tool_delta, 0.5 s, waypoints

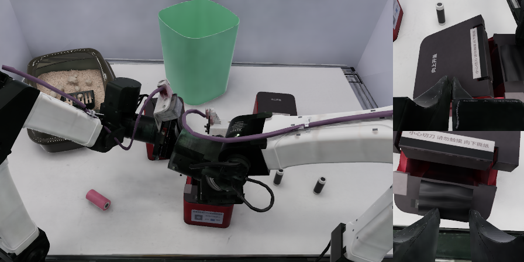R 55 586 381, -4 84 54, 100 2 4, 33. L 10 567 484, 98 19 -11, -11 0 -99, 0. Camera 699, 2 72 69, 100 -2 0

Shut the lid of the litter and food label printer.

R486521516490497495499 L468541507501499495501
